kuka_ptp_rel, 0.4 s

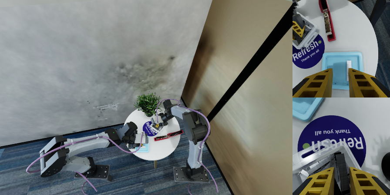R joints 18 115 71 -39 -38 -98, 327 -101 28, -9 62 -78, 89 40 21, 18. L joints -56 80 44 -17 13 31, 166 0 96, 14 -62 -77, -99 -3 -16, 20. Camera -110 -50 884, 64 3 -77, 3 -100 -2

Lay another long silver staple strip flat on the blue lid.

R: PTP_REL {A1 -0.19, A2 -0.29, A3 0.16, A4 -0.31, A5 -0.26, A6 -0.84}
R: GRIP(3.4)
L: GRIP(18.8)
